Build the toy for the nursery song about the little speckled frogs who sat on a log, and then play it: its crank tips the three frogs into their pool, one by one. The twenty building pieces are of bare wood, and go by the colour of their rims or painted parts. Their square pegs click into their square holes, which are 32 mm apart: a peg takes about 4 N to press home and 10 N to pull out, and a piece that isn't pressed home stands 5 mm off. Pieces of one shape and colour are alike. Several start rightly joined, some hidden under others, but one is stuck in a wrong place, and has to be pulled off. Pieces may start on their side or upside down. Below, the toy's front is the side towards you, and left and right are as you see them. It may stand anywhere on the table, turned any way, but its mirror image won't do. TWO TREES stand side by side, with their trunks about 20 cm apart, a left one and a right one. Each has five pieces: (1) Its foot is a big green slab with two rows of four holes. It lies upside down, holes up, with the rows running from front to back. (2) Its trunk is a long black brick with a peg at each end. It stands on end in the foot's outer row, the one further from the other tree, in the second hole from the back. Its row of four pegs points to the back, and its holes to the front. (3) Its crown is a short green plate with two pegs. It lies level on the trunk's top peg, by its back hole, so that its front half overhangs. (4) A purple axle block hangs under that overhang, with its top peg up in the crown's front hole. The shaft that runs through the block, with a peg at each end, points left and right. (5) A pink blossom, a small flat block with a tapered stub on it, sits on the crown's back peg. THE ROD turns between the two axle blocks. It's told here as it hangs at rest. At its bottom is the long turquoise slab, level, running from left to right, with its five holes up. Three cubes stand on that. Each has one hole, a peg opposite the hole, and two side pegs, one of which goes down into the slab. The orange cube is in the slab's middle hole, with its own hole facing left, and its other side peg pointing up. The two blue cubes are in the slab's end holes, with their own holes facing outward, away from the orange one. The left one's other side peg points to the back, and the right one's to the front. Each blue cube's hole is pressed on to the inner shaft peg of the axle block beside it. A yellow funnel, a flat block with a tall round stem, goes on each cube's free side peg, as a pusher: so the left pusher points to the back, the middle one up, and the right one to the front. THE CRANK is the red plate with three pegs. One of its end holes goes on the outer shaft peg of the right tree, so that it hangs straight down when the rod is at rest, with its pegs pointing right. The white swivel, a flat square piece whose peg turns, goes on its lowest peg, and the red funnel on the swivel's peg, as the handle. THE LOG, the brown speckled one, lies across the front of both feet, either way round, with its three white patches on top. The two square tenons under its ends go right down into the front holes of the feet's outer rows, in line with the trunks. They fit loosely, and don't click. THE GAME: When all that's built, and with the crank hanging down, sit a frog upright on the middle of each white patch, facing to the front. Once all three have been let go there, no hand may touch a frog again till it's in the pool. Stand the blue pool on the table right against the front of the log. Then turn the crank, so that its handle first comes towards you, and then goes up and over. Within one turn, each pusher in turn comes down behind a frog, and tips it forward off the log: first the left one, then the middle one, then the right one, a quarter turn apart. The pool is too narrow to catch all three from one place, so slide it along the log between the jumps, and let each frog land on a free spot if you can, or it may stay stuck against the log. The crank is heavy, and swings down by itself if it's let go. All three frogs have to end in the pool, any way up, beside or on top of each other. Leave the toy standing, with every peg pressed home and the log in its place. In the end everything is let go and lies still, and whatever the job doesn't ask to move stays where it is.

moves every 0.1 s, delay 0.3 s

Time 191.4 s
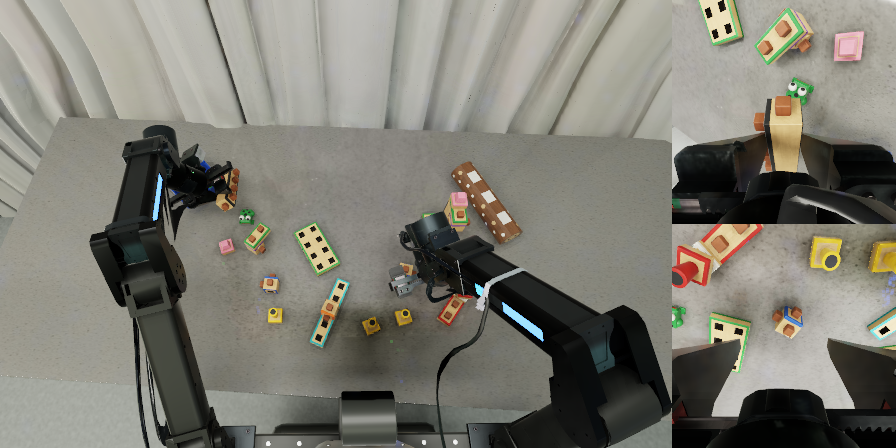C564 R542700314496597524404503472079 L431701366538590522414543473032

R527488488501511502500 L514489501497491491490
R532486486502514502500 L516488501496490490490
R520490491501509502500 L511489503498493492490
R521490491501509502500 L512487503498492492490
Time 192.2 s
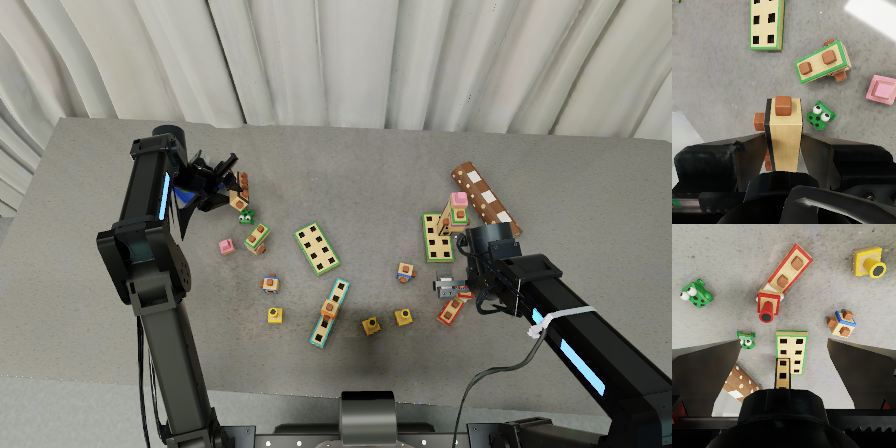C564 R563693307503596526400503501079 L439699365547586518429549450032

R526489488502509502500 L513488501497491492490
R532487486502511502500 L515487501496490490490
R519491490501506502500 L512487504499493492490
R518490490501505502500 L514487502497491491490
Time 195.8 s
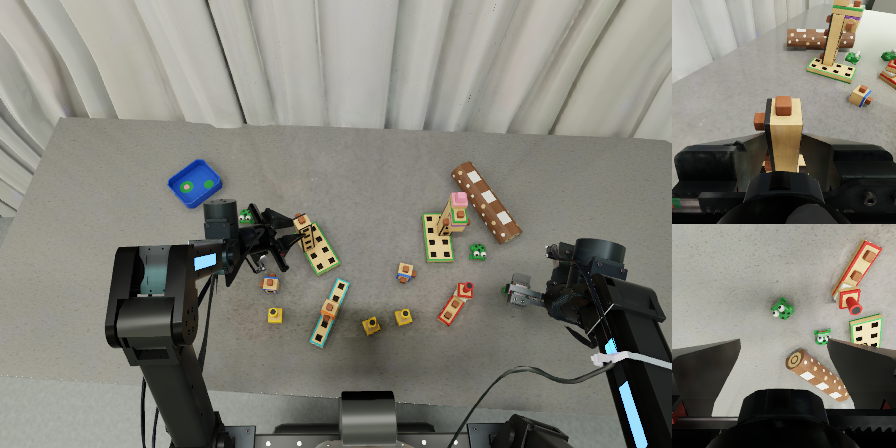C564 R590684295510596525405502532079 L476699343576550541548500412032

R498496503502499501500 L500496501
R498497503 L500496501
R497497503502499501500 L501496501
R497496503503499501500 L501497500
R498496503503499501500 L501497500
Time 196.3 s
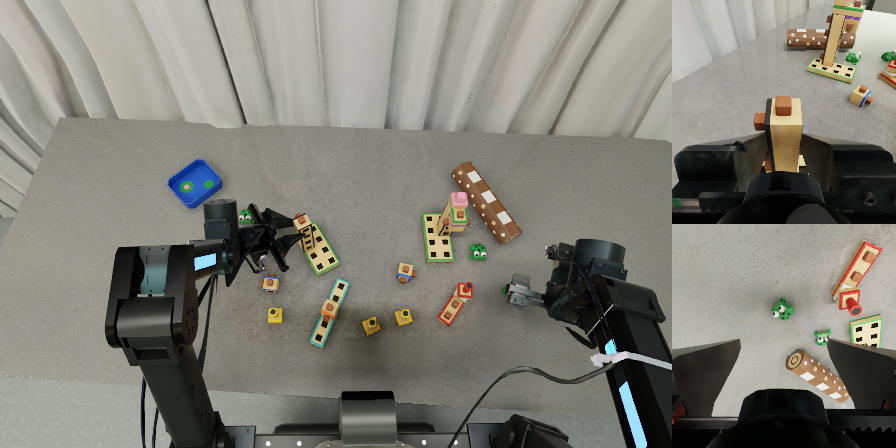C564 R590685295510596525405502532079 L476699344576550541548499412032

R498496503503499501500 L501497501
R498496503503499501500 L501497501
R498496503 L500497501
R498497503 L500497501
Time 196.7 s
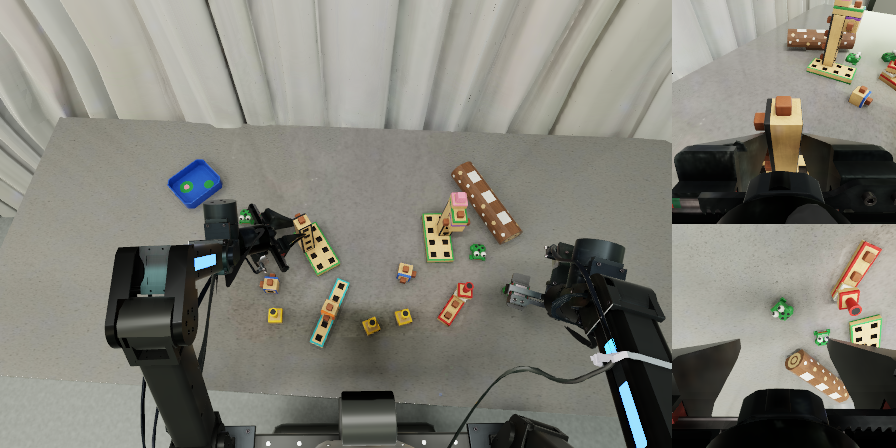C564 R590685295510596525405502532079 L476699343576550541548499412032

R498497502 L501497501
R498497502 L501497501
R498496503 L501497501
R498496503 L501497501
R498497503 L500497501
R498496503 L500497501
R498496503 L501497501
R498497503 L501497500
R498496503 L501498500
R498496503 L501498500
R498497503
R498496503
R498496503
R498496503
R498496503
R498497503
R498497502
R499498502
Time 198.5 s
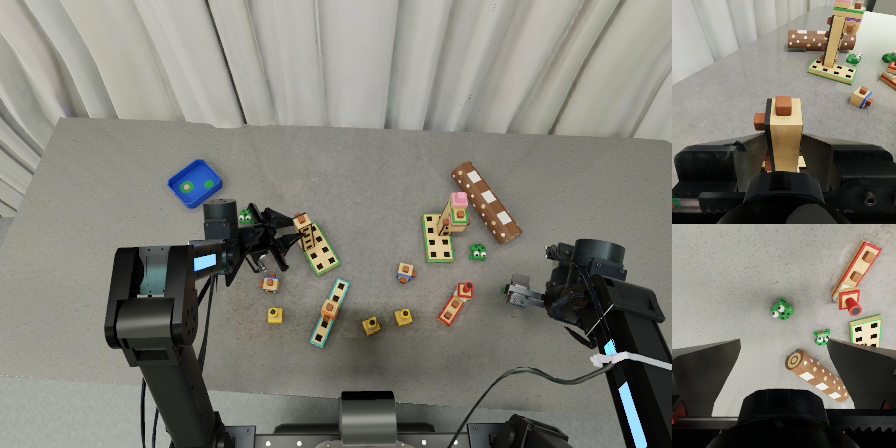C564 R590685295510596525405502532079 L476698344576550541548500412032

hold
hold
hold
hold
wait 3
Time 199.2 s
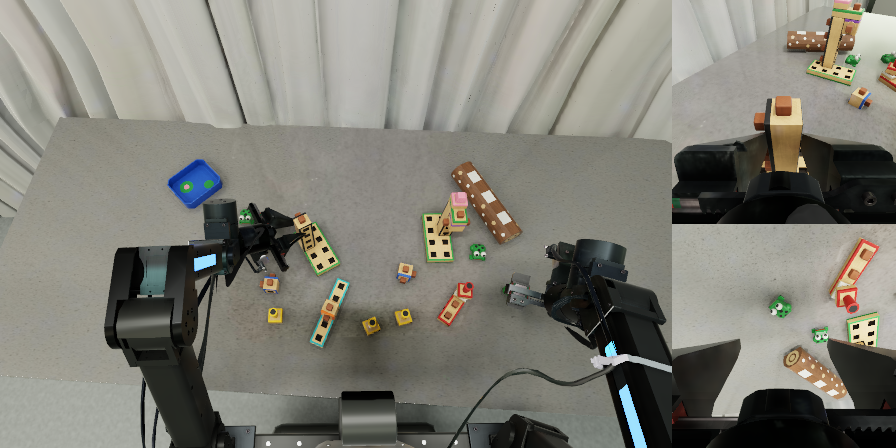C564 R590684296510596527405501531079 L476698344576550541548499412032

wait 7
L500500501
L500501502501500500490
L499501502
hold
hold
hold
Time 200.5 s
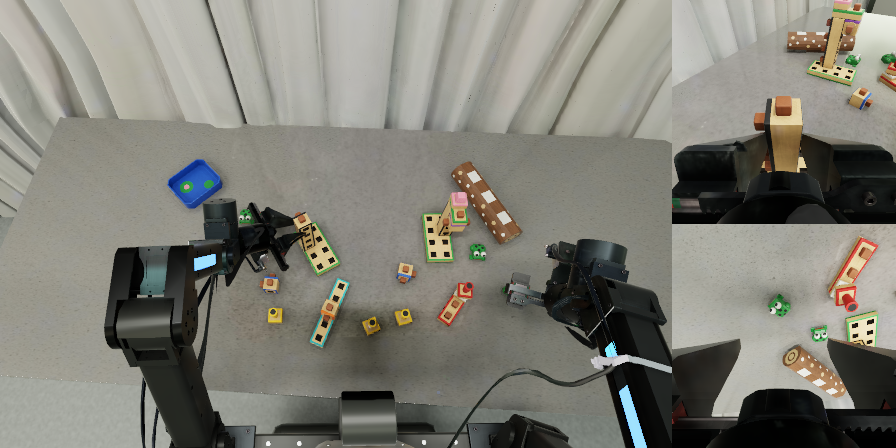C564 R590684296509596527405500531079 L476698344576549542548500412032

hold
hold
hold
hold
hold
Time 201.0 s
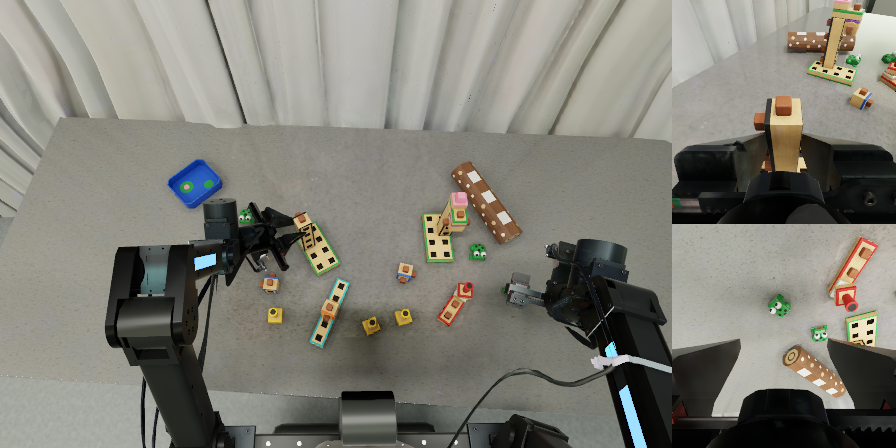C564 R590684296509596527405500531079 L477698344577549541548500412032

hold
L500501500
L500502500501499500490
L500504500
L500506500
L499507500
L498508499498499501490
L497510498496498502490
L497512497495497503490
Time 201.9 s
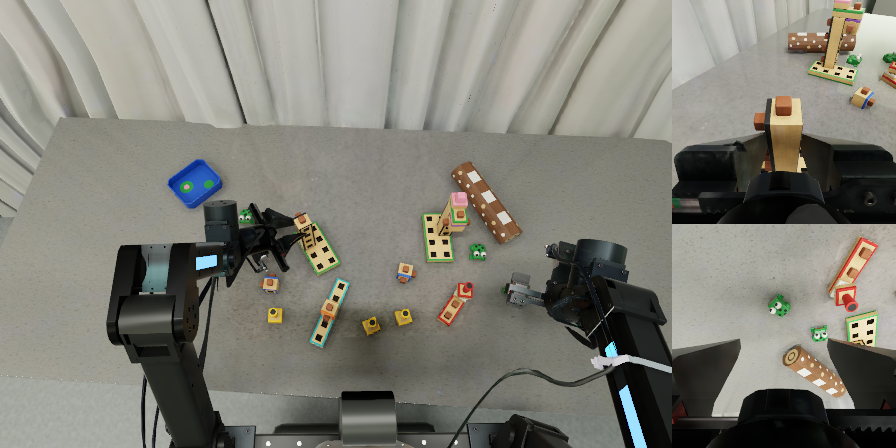C564 R590684296509596527405500531079 L477699344577548542547502412032

L497514496495497503490
L496516495495497503490
L500500500500500500490
L500500500
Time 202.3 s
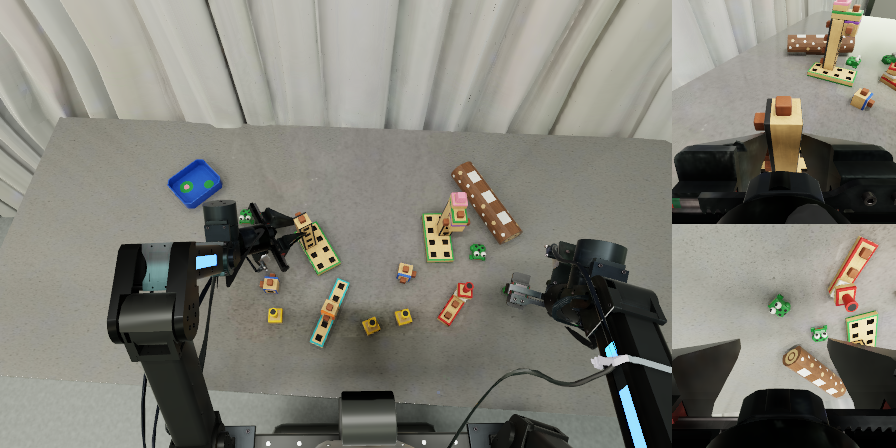C564 R590684296509596527405500531079 L477699344578547542547501412032

L500502499
L500503499
L498505498
L497507496497499501490
L497508495497498502490
L498509494496498502490
L497507497497498502490
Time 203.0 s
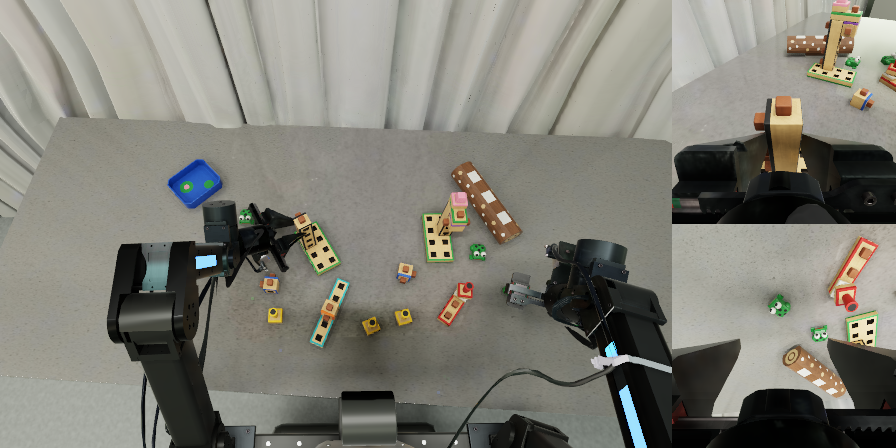C564 R590684296509596527405500531079 L476699344578546542547501412032

L496506499497498502490
L497506498497498502490
L498507497497499502490
L498507498497499502490
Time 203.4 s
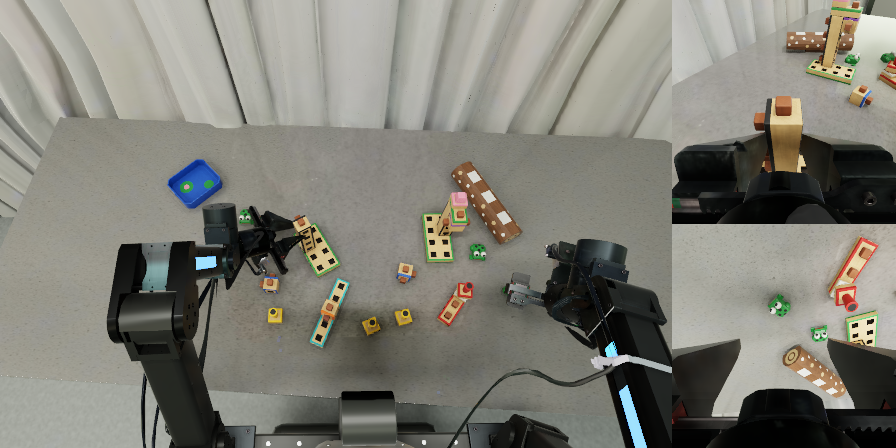C564 R590684296509596527405500531079 L476700343577548542547500412032

L498506499497498502490
L498507498497498502490
L497509498497498502490
L497510498498498502490
